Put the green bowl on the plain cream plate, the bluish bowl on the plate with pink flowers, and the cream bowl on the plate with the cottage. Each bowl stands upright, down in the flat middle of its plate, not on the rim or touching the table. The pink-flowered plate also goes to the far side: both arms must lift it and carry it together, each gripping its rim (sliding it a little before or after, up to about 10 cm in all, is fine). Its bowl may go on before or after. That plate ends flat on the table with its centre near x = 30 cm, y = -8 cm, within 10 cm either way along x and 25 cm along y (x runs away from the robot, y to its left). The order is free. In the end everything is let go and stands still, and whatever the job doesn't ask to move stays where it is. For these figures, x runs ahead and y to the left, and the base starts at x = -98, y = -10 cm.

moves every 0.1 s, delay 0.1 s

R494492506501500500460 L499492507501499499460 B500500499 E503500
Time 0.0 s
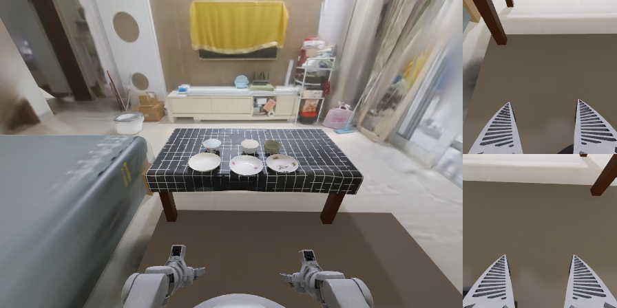C533 R570718341503588547600497499119e555611226 L457715347505587550600495498119e441611229 E500533

R487485513503499500460 L497484514503499499460
R476471525506498499460 L496467528506498497460
R469461534507498498460 L495456538508497496460
R463454539508498499468 L494449545510496495469
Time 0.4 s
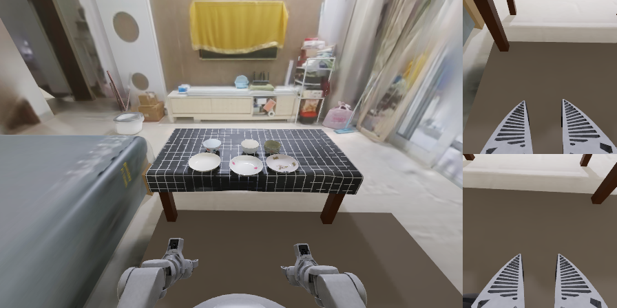C533 R561708349503585553600496500041e552610227 L455704356506583556600492501041e441611231 E500533

R463452541509498499492 L496447547510496495493
R463451541509498498500 L495445547510497495500
R463451541509498498500 L495444548510497495500
R462451542510498499500 L494445548510496495500
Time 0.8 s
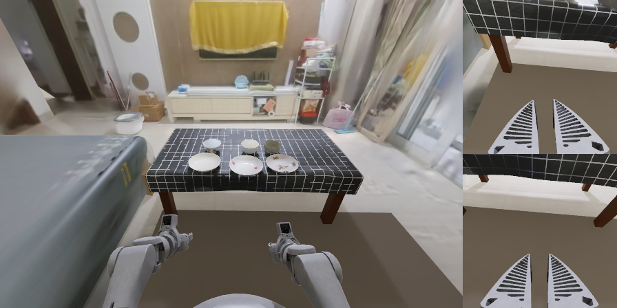C533 R545687367503577564600493503032e544609232 L452681376508573568599484505032e442612238 E500533

R463450542510498499500 L495444548510496495500
R463449543509498498500 L495444548510496495500
R463449543509498498500 L495444548511497495500
R462451542509498499500e491496526 L495446546510497495500
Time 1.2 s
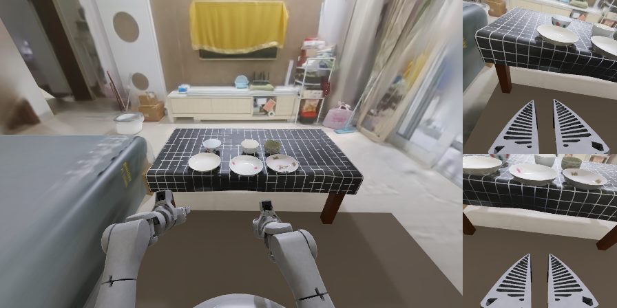C533 R531670382503569572599490505032e539607239 L450662392509564577597478507032e443611246 E500533

R462451542509498499500e493495528 L495448544510497495500
R464451542509498499500 L497460534507497496500
R464452540509498499500 L498472524505498498500
R471462530507498499500 L500486513503499499500e495498507
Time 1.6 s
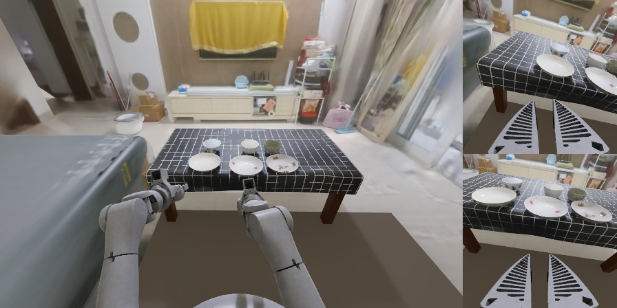C533 R517652398502560580599488507032e536605249 L448646406509555583596472508032e444610254 E500533

R480472522506499499500e501497518 L500495505e493499502
R491486512503500499500e504500511 L498500501
R499495506
R500499501
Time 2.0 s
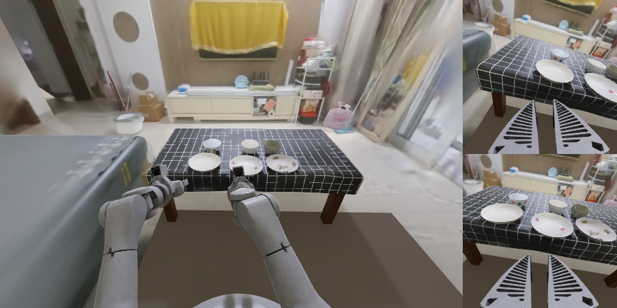C533 R512645403502556583599487507032e534603254 L448645407508554584596472509032e443610255 E500533

R500499500
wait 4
B505500500
B510499500
B515499500
B519499500
B521499500
